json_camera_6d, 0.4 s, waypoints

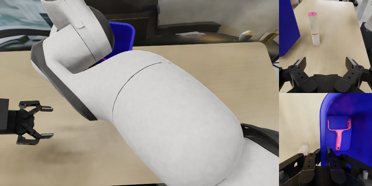R -159 -111 684, 2 29 96, 15 -95 29, 8. L -311 102 653, 78 10 61, 19 91 -38, 85. Camera 862, 0 -37 -93
{"right": {"position": [-0.159, -0.111, 0.684], "rotation": [-0.989, -0.136, 0.064, 0.148, -0.947, 0.286], "gripper": 0.008}, "left": {"position": [-0.311, 0.102, 0.653], "rotation": [0.593, -0.412, -0.692, 0.186, 0.906, -0.380], "gripper": 0.085}}

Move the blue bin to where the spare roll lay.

{"right": {"position": [-0.267, -0.079, 0.665], "rotation": [-0.969, 0.228, -0.092, -0.245, -0.927, 0.285], "gripper": 0.000}, "left": {"position": [-0.390, 0.160, 0.607], "rotation": [0.535, -0.497, -0.683, 0.350, 0.866, -0.356], "gripper": 0.085}}
